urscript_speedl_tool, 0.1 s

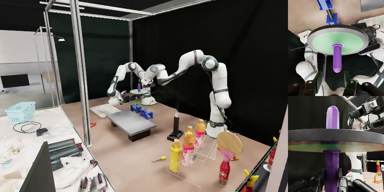R -59 502 1692, 95 -27 -18, -18 1 -98, 28. L -14 334 1604, -29 51 81, -93 4 -36, 47. Camera 755, 0 28 96, 100 0 0

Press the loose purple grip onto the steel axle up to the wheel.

speedl(in_tool([0.019, -0.021, -0.067, -0.07, -0.03, 0.01]), a=5) # right
rq_move(255) # right
speedl(in_tool([0.048, -0.010, -0.058, -0.02, 0.04, -0.04]), a=5) # left
rq_move(119) # left
